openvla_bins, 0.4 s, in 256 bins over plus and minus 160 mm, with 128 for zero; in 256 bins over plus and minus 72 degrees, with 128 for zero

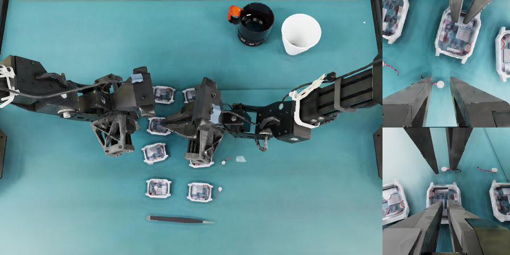R -47 -7 793, -89 0 45, 14 -95 28, 0. L -117 -12 805, 41 17 90, 20 94 -27, 16. Camera 783, -1 -28 -96

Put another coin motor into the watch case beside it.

128 128 128 128 128 128 0 129 128 127 128 128 127 54
